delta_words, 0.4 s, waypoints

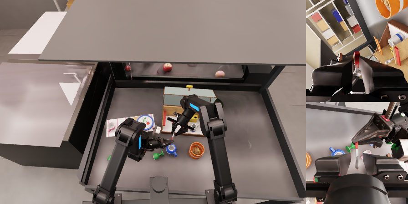R 103 961 440, -46 79 -39, -89 -42 21, 26. L 83 983 403, 95 21 23, -29 85 44, 8. Camera 1219, -2 82 57, 100 2 0

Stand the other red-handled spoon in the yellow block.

R left 3 down 5 near 2 tipaway 0 close 26 L tipaway 0 close 8
